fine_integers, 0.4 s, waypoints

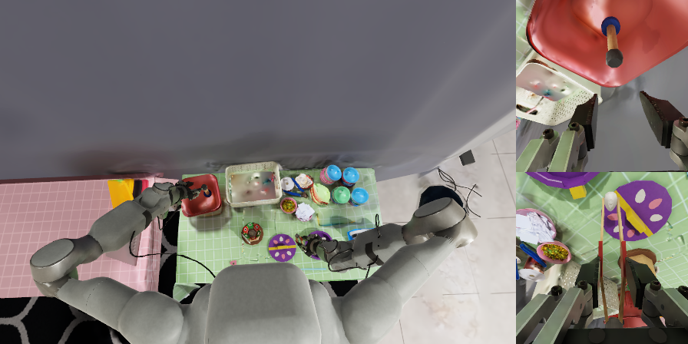R 264 -172 147, 33 39 -86, -76 64 0, 27. L 508 260 205, 46 -32 -83, 57 82 0, 41. Camera 69 -4 1486, 36 0 -93, -4 -100 -1
26378,-17228,14652,-11153,23939,2989,2681,50848,25954,20467,7666,24469,-2395,4115

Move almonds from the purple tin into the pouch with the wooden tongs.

28414,-10814,15661,-11289,24058,2927,1584,50816,25997,20446,7733,24557,-2353,4238
